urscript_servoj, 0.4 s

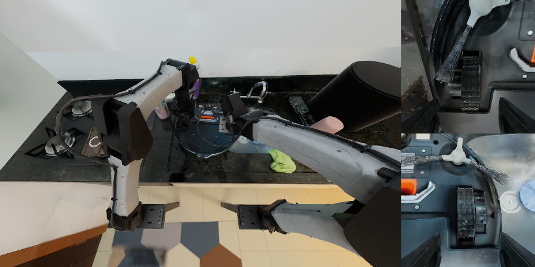R joints 26 92 60 -28 19 26, 370 -130 124, 56 -9 -82, -10 -99 4, 57. L joints -23 131 123 -79 -3 -17, 424 85 121, 6 4 -100, -9 -99 -4, 57. Camera 64 8 581, 49 0 -87, 1 -100 1
servoj([0.4529, 1.6117, 1.0459, -0.4877, 0.3374, 0.4480]) # right
rq_move(108) # right
servoj([-0.3928, 2.2883, 2.1385, -1.3796, -0.0567, -0.2988]) # left
rq_move(107) # left

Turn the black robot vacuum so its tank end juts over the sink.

servoj([0.4144, 1.6833, 1.0410, -0.4149, 0.3064, 0.4090]) # right
rq_move(109) # right
servoj([-0.3911, 2.2604, 2.0080, -1.2743, -0.0672, -0.2880]) # left
rq_move(109) # left
